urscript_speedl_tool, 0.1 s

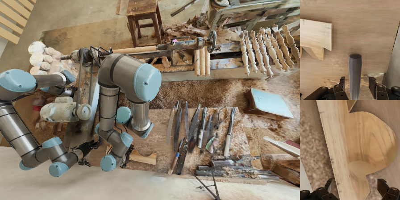R -306 867 -154, 3 100 -3, 35 2 94, 87. L -582 827 -64, -1 93 38, -100 0 -3, 50. Camera 900, -18 94 28, 98 18 0

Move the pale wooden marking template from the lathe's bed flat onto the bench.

speedl(in_tool([-0.003, -0.001, -0.061, 0.00, 0.00, 0.00]), a=5) # right
rq_move(1) # right
speedl(in_tool([0.000, 0.000, 0.000, 0.00, 0.00, 0.00]), a=5) # left
rq_move(110) # left
